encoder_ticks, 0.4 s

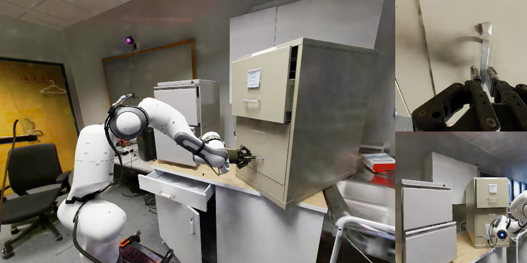R joints 9 16 -35 -111 -141 154 -115, 687 -358 219, 72 -67 -18, 13 -13 98, 11. Camera -168 -551 588, 81 54 -24, 54 -84 -5
2146,2225,1646,782,448,3797,740,11

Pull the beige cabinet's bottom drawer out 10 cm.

2189,2054,1646,581,423,3701,687,0
